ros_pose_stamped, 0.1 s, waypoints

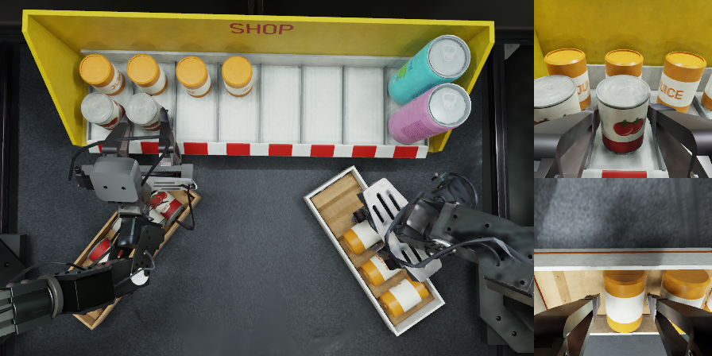R 92 -184 38, -11 15 -98, -84 -54 1, 49. L 267 155 127, 97 -2 -26, -1 -100 2, 40. Camera 149 -2 708, 5 -3 -100, 0 -100 3
right_pose: {position: {x: 0.0916, y: -0.1842, z: 0.0380}, orientation: {x: -0.874, y: 0.477, z: 0.084, w: 0.039}}
right_gripper: {position: 0.0487}
left_pose: {position: {x: 0.2674, y: 0.1546, z: 0.1273}, orientation: {x: 0.794, y: 0.004, z: 0.608, w: 0.013}}
left_gripper: {position: 0.0397}

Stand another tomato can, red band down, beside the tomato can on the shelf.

right_pose: {position: {x: 0.0926, y: -0.1858, z: 0.0309}, orientation: {x: -0.875, y: 0.476, z: 0.083, w: 0.035}}
right_gripper: {position: 0.0461}
left_pose: {position: {x: 0.2672, y: 0.1543, z: 0.1233}, orientation: {x: 0.795, y: -0.001, z: 0.607, w: 0.008}}
left_gripper: {position: 0.0482}
